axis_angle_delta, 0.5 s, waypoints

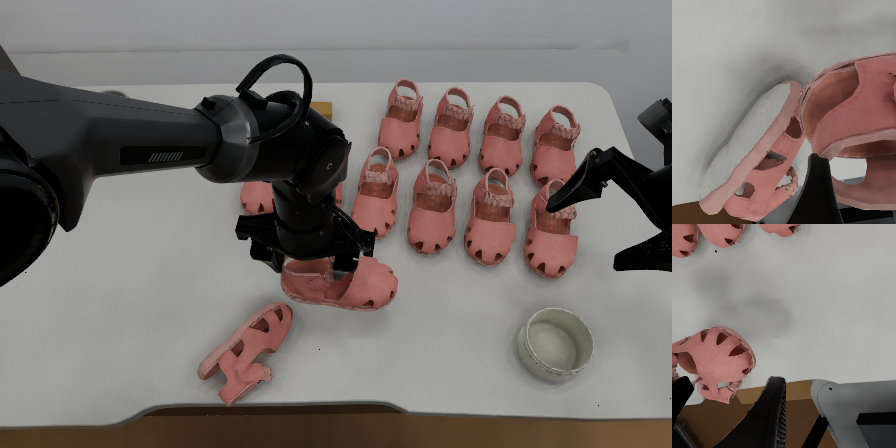R 270 -256 226, 10 47 -88, -45 -76 -46, 96. L 271 48 160, 1 0 -100, -17 -98 0, 63. Camera -8 24 712, 52 -1 -86, -3 -100 0

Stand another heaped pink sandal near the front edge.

right gripper: 9.7
left position: 0.0 -8.0 -3.6; rotation: 0.02 -0.01 -1.00 35.9; gripper: 2.3
